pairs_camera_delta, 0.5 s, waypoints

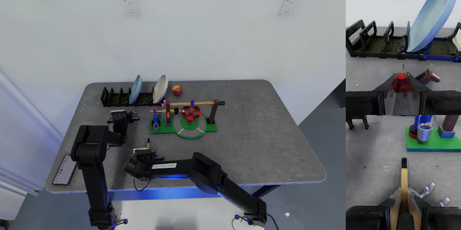R -132 193 898, -3 -34 94, 100 -2 3, 10. L -280 -7 995, -14 -51 85, 99 -9 11, 14. Camera 832, 1 -63 -78

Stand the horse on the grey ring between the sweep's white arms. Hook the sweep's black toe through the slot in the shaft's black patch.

R: position x=+30 y=-27 z=-18 rotation rx=-2.0 ry=-1.3 rz=-2.9 grip=-10 | L: position x=+19 y=-2 z=-33 rotation rx=-0.2 ry=+3.1 rz=+3.6 grip=-14
